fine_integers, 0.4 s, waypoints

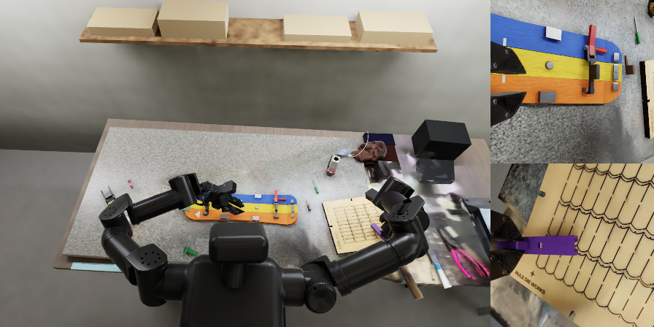R 294 -640 71, -28 -19 -94, 57 -82 0, 10. L 397 9 69, 1 -65 -76, -100 -3 1, 22. Camera -151 -37 1344, 53 2 -85, 5 -100 0
29412,-63974,7068,28579,9009,-4967,999,39708,893,6890,18376,-17865,6711,2207

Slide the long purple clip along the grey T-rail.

29412,-63974,7070,28667,8930,-4986,0,37397,-3201,6774,18123,-18025,6665,2378
